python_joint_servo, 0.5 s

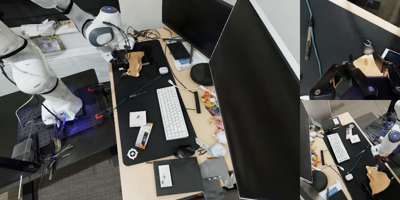R joints 6 -8 5 -160 -2 152 0, 371 70 101, -1 -1 -100, -20 98 -1, 53. Camera 260 -569 766, 21 46 -86, 90 -43 -1
arm.servo_j([0.103, -0.146, 0.090, -2.788, -0.030, 2.647, -0.006])
arm.gripper.move(0.053)

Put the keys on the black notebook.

arm.servo_j([0.130, -0.077, 0.136, -2.768, -0.035, 2.704, 0.104])
